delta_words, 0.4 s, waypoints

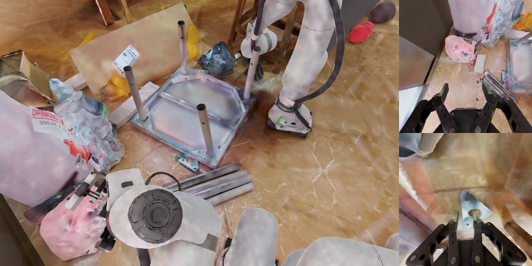R 327 1011 1055, 14 98 -14, 70 0 71, 35. L -210 612 146, -46 87 20, 40 0 92, 85. Camera 1024, 0 84 54, 100 0 0

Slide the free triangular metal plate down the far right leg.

R right 1 up 2 tipaway 0 close 35 L open 1
